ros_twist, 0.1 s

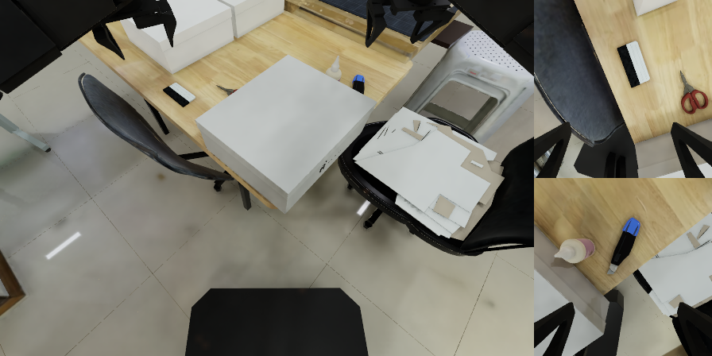R 726 -239 181, 17 3 -98, 14 -99 -1, 99. L 708 282 178, 16 7 -98, 43 -90 0, 99. Base. Camera 218 26 473, 50 0 -87, 0 -100 -1

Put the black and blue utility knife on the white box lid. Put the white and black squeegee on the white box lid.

right_twist: {linear: {x: 0.000, y: 0.000, z: 0.000}, angular: {x: 0.00, y: 0.00, z: 0.00}}
right_gripper: {position: 0.099}
left_twist: {linear: {x: 0.000, y: 0.000, z: 0.000}, angular: {x: 0.00, y: 0.00, z: 0.00}}
left_gripper: {position: 0.099}
cmd_vel: {linear: {x: 0.051, y: -0.003}, angular: {z: 0.00}}
